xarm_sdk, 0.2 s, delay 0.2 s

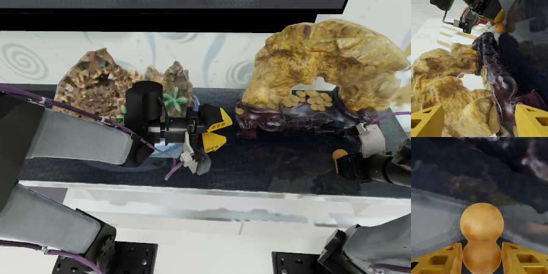R 258 -334 26, 60 19 -78, 27 -96 -2, 29. L 252 -12 142, 17 -97 -18, -6 18 -98, 53. Camera -84 -4 546, 62 6 -78, 7 -100 -3
right.set_servo_cartesian([257.9, -333.8, 26.0, -178.4, -39.1, 14.5])
right.set_gripper_position(262)
left.set_servo_cartesian([251.7, -12.5, 141.8, -100.6, -1.3, -169.7])
left.set_gripper_position(489)

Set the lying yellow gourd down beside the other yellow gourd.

right.set_servo_cartesian([257.9, -333.8, 25.8, -178.3, -39.1, 14.4])
right.set_gripper_position(465)
left.set_servo_cartesian([251.9, -12.5, 141.8, -100.6, -1.3, -169.6])
left.set_gripper_position(491)
